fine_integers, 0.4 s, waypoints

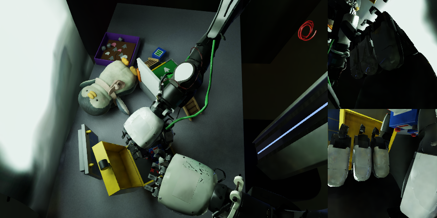R 488 204 67, -33 63 -70, -88 -47 0, 39, tips 41 105 70, 45 41 75, 24 75 5, 38 73 -10, 51 70 -25. L 437 282 189, 7 -74 -67, 93 -19 31, 35, tips 34 -99 76, 37 -39 78, 22 -73 12, 37 -72 -1, 51 -71 -14. Camera 461 380 678, 1 -46 -89, -100 -2 0
48805,20422,6708,-22140,13264,9191,3876,4075,10452,6954,4508,4072,7495,2415,7501,492,3804,7260,-983,5084,6951,-2521,43709,28191,18873,19273,13673,-5227,3465,3435,-9920,7552,3670,-3886,7810,2196,-7288,1220,3697,-7197,-60,5144,-7058,-1371

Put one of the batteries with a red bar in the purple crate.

48582,20467,10559,-22135,13265,9193,0,4075,10456,6954,4507,4062,7498,2415,7501,492,3806,7261,-981,5079,6950,-2527,43703,28174,18860,19292,13670,-5242,4048,3438,-9898,7547,3672,-3902,7805,2194,-7288,1218,3695,-7197,-64,5144,-7058,-1372
